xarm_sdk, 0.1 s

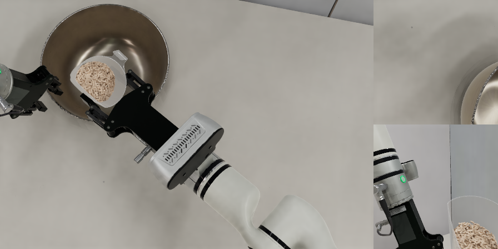R 427 184 200, 50 86 -14, 86 -50 0, 51. L 422 291 121, 26 -21 -94, 76 -56 33, 32. Camera 167 6 921, 31 7 -95, 21 -98 0
right.set_servo_cartesian([426.8, 183.6, 199.5, -179.1, -81.9, 58.9])
right.set_gripper_position(724)
left.set_servo_cartesian([422.2, 290.5, 120.7, 160.5, 0.6, 53.3])
left.set_gripper_position(451)

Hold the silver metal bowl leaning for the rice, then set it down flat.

right.set_servo_cartesian([426.9, 183.6, 199.5, -179.1, -81.8, 58.9])
right.set_gripper_position(520)
left.set_servo_cartesian([425.7, 287.4, 102.7, 160.6, 0.6, 53.3])
left.set_gripper_position(434)
